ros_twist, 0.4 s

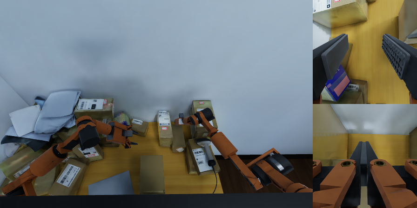R 641 -154 92, 54 9 -84, 7 -100 -6, 0. L 444 103 232, 28 -43 -86, -95 0 -31, 48. Base. Camera 59 1 936, 66 -1 -75, -1 -100 0

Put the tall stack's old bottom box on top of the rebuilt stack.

right_twist: {linear: {x: -0.059, y: -0.007, z: -0.007}, angular: {x: -0.01, y: 0.33, z: -0.02}}
right_gripper: {position: 0.000}
left_twist: {linear: {x: -0.004, y: -0.012, z: 0.002}, angular: {x: -0.01, y: 0.01, z: 0.00}}
left_gripper: {position: 0.048}
cmd_vel: {linear: {x: 0.000, y: 0.000}, angular: {z: 0.000}}
